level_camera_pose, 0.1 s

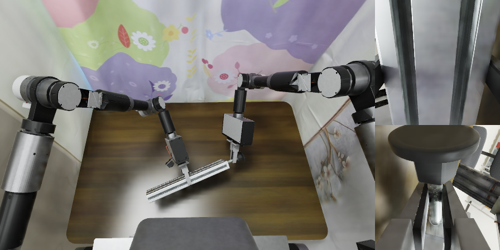R 175 768 274, -6 66 -75, 27 -71 -65, 8. L -2 771 198, 33 50 -80, -19 87 46, 59. Camera 904, 0 88 48, 100 0 0
R544692319494566425527429435008 L500693299533550420481587546059

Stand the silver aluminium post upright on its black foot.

R544692319495566425527429435001 L499693299533550420481587546018
